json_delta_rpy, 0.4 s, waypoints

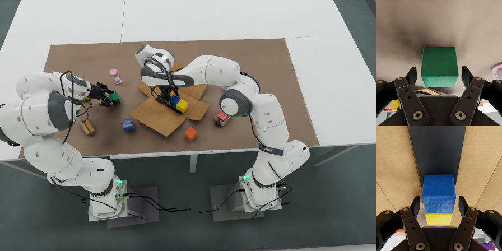R 430 30 56, -26 -38 -89, 82 -57 0, 66. L 472 378 34, 18 -59 -79, 96 29 0, 74. Camera -234 -6 1111, 43 -3 -90, -5 -100 1

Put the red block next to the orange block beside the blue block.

{"right": {"position": {"x": 7.0, "y": 7.1, "z": 54.4}, "rotation": {"roll": 0.0, "pitch": 0.2, "yaw": -1.4}}, "left": {"position": {"x": 0.0, "y": 0.0, "z": -0.2}}}
